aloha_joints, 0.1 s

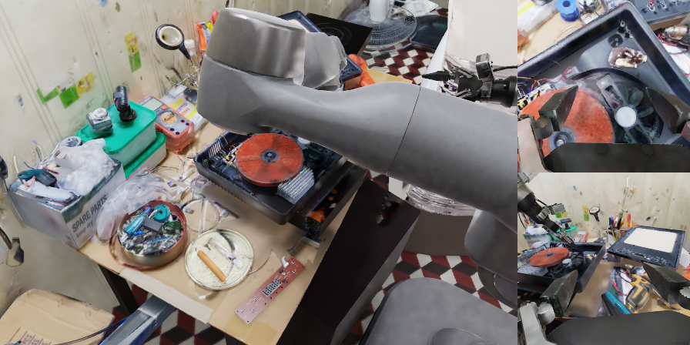R joints -141 60 55 126 33 26 -7, 272 -329 222, 96 20 -22, 21 -98 4, 88. L joints -35 -81 89 -91 -128 20 -33, 516 -134 151, 37 -35 -86, -64 -76 4, 88. Camera 133 566 833, 37 -55 -74, -83 -56 0
[-0.608, -1.411, 1.554, -1.583, -2.229, 0.348, -0.583, 0.99, -2.456, 1.045, 0.956, 2.207, 0.582, 0.458, -0.121, 1.00]

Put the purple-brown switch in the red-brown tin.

[-0.572, -1.453, 1.518, -1.547, -2.194, 0.358, -0.609, 1.00, -2.456, 1.045, 0.956, 2.207, 0.582, 0.458, -0.121, 1.00]
